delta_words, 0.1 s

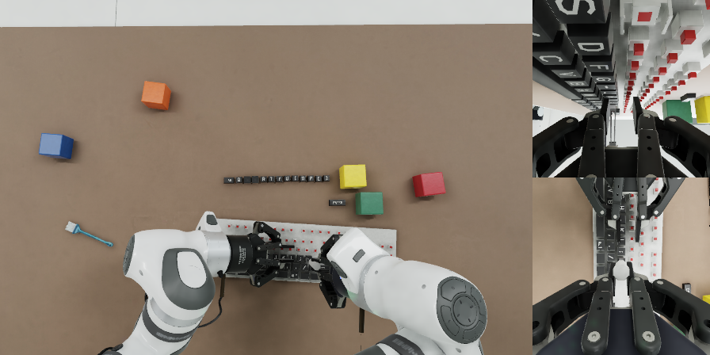R 100 748 -93, -35 94 2, 6 0 100, 15. L 44 828 -78, 82 57 -5, 6 -1 100, 28. Camera 867, 0 99 11, 100 0 0

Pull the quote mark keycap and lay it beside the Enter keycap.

R right 1 down 4 tipaway 0 close 15 L left 3 up 8 near 12 tipnear 1 tipleft 1 open 1
